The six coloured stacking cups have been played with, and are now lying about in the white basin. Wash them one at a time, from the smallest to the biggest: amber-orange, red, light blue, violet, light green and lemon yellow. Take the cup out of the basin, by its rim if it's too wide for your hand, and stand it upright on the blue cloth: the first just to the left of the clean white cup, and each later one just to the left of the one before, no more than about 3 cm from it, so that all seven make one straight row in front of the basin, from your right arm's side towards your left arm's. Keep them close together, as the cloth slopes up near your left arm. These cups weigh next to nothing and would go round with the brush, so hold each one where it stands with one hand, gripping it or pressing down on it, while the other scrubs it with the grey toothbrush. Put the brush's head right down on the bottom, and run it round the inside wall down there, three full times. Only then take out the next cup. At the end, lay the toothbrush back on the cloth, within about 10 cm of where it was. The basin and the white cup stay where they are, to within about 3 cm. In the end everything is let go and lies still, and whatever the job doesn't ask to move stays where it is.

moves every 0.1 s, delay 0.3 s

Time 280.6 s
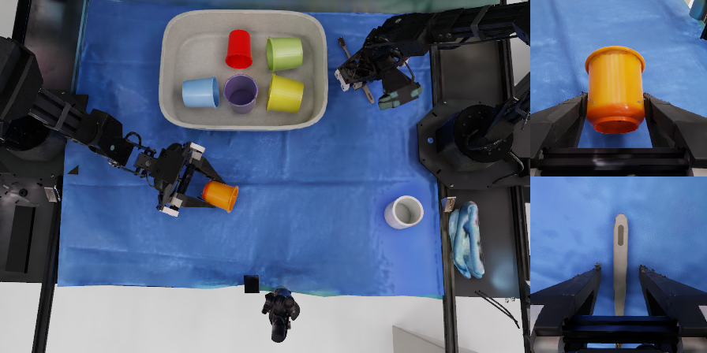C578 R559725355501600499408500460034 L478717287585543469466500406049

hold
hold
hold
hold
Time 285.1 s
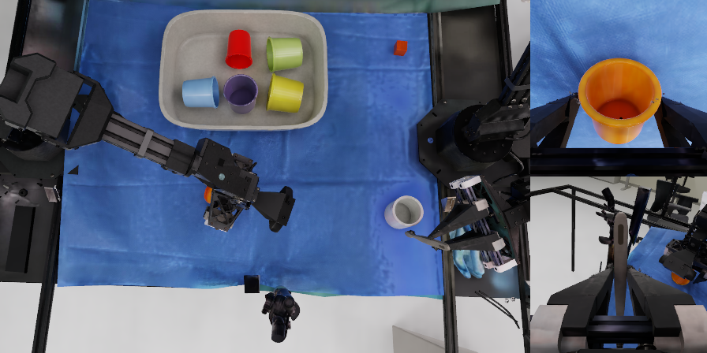C578 R571666260407506463462488592011 L477722288472595510468501405066

R501499503 L501497500
L501498500
hold
L501498500
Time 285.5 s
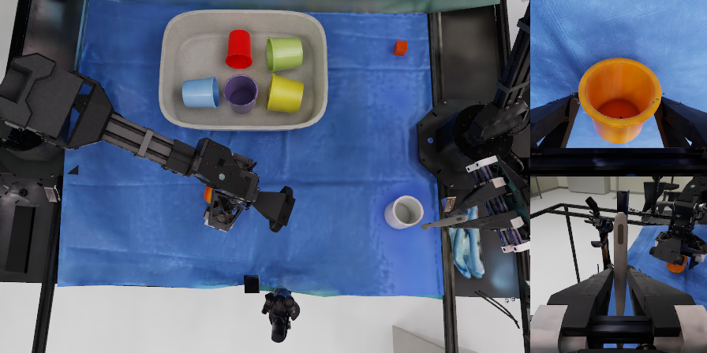C578 R575665268405502468468500595011 L477722288472596510468501405066

R501499499
R501498499 L501498500
R501499499
hold
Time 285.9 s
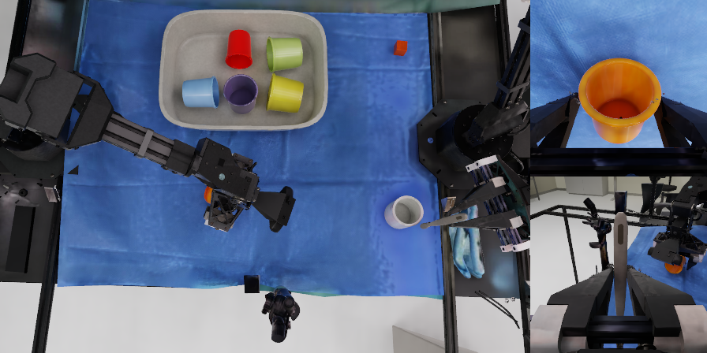C578 R575665268405501469469500595011 L477722288472596510468501405066

hold
hold
hold
L501500498
